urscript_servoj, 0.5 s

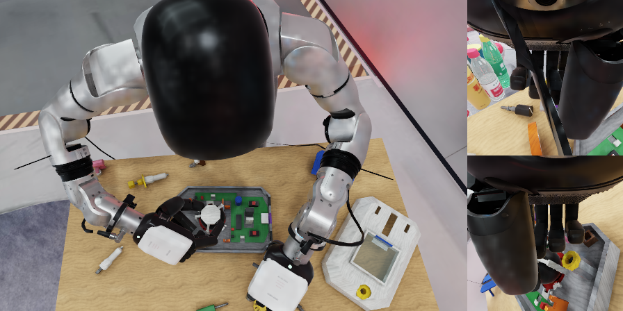R joints -32 -61 13 13 -2 -42 19, 154 -44 236, -52 68 -51, 80 61 -1, 44, tips 5 82 206, -10 177 199, -14 78 131, -32 80 122, -51 87 115. L joints -63 42 -20 -8 52 -1 -42, 293 67 228, -40 -15 -90, -70 68 20, 18, tips -58 -99 196, -70 -162 185, -50 -79 119, -66 -79 108, -83 -84 96. Camera 295 -6 895, -39 5 -92, 13 99 0
servoj([-0.5578, -1.0580, 0.2298, 0.2197, -0.0355, -0.7400, 0.3369]) # right
rq_move(150) # right
set_thumb([0.005, 0.082, 0.206]) # right
set_index([-0.010, 0.177, 0.199]) # right
set_middle([-0.014, 0.078, 0.131]) # right
set_ring([-0.032, 0.080, 0.122]) # right
set_little([-0.051, 0.087, 0.115]) # right
servoj([-1.1075, 0.7269, -0.3556, -0.1335, 0.9010, -0.0252, -0.7320]) # left
rq_move(212) # left
set_thumb([-0.058, -0.099, 0.196]) # left
set_index([-0.070, -0.162, 0.185]) # left
set_middle([-0.050, -0.079, 0.119]) # left
set_ring([-0.066, -0.079, 0.108]) # left
set_little([-0.083, -0.084, 0.096]) # left

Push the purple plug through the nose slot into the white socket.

rq_move(206) # right
set_thumb([0.006, 0.081, 0.206]) # right
servoj([-0.8417, 1.0807, -0.2344, -0.3824, 0.8121, -0.3821, -0.5384]) # left
rq_move(255) # left
